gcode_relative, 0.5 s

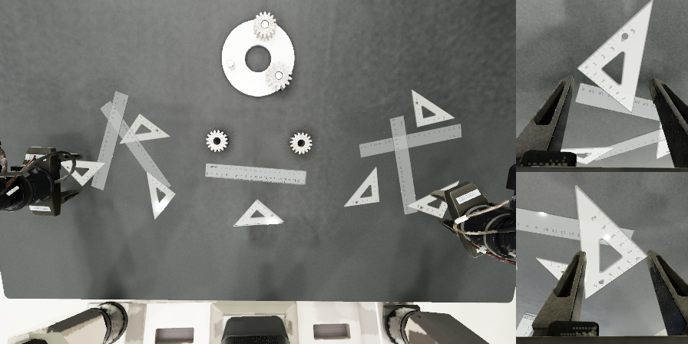R 240 -338 75, -1 0 -100, -90 -44 1, 54. L 287 370 29, 1 1 -100, 100 -5 1, 66. Camera 380 -3 563, -16 1 -99, 1 -100 -1

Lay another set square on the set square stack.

T1 G91 G1 X-13.2 Y116.9 Z1.2 A-1.4 B-0.3 C55.0 S40.4
T2 G91 G1 X-0.4 Y1.2 Z-13.9 A-0.3 B0.2 C0.4 S40.9
